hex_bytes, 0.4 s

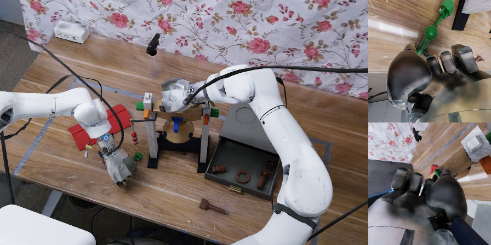R -19 984 736, 6 87 49, 99 0 -11, 19, tips 3 -157 237, 4 -183 238, 9 -149 145, 31 -152 138, 49 -153 126. L -227 1297 653, -7 96 27, 75 23 -62, 13, tips -30 160 222, -29 183 220, -17 159 128, 3 162 122, 21 171 111. Camera 1311, 0 83 56, 100 0 0

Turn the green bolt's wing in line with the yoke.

7FD7FA8077FA7EA7FFFFF81A7B47D78108457E28008008008008008008008008008027D8718800800800F5C800800800800800800800800800800800800800800800
